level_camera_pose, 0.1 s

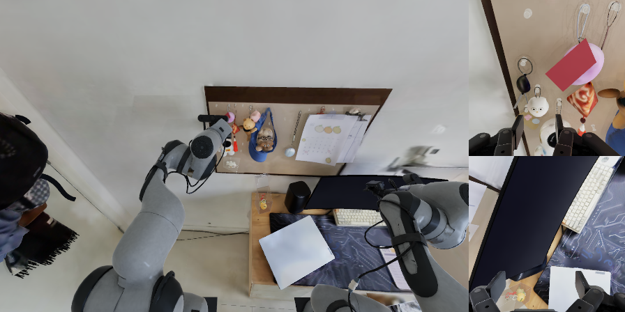R 571 704 416, -1 87 49, 42 45 -79, 89. L -86 563 710, 6 51 86, 100 1 -7, 44. Camera 1153, -1 71 70, 100 2 0
R643676354499587549542545421089 L479641427506551586600501493044

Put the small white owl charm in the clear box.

R643676354499587549542545421090 L477640428506550587600500493045
